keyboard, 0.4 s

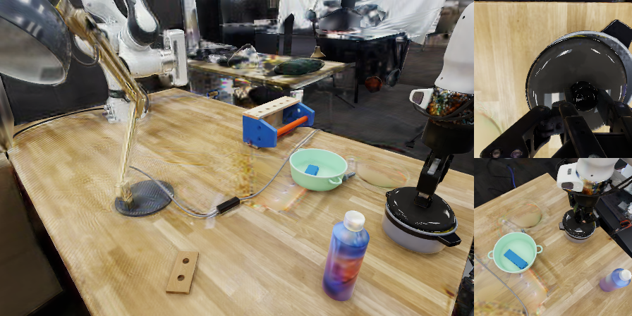R 365 334 416, 1 100 0, -70 1 -71, 30. Camera 428, -1 49 87, 100 2 0

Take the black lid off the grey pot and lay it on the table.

> d20 r30 w40 x29
